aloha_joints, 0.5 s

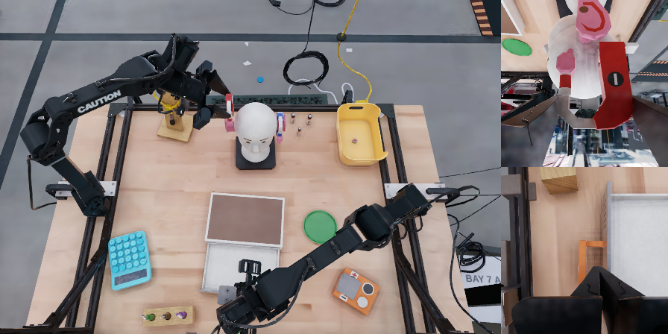R joints 32 142 126 -56 13 35, -261 30 71, 3 38 -92, 100 -8 0, 0. L joints 39 94 85 -38 27 -155, 211 61 268, 2 -76 -64, 100 3 -1, 64. Camera -308 -17 1031, 40 2 -91, 1 -100 -1
[0.674, 1.645, 1.487, -0.656, 0.476, -2.701, 0.81, 0.554, 2.473, 2.201, -0.978, 0.221, 0.602, 0.00]

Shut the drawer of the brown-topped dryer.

[0.675, 1.646, 1.448, -0.619, 0.478, -2.702, 0.30, 0.554, 2.473, 2.201, -0.978, 0.221, 0.602, 0.00]
